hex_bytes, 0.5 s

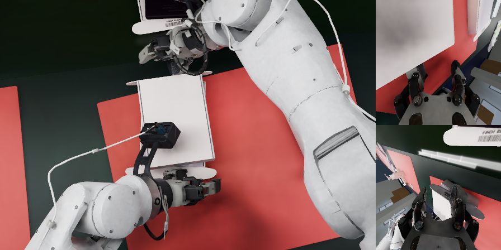R -60 831 309, -64 76 -6, 75 65 13, 60. L 25 871 77, 62 75 22, 78 -62 -10, 61. Camera 919, 0 98 21, 100 0 0

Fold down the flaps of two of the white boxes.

7E67C17667FF7DF8037FB85385F764800800800808
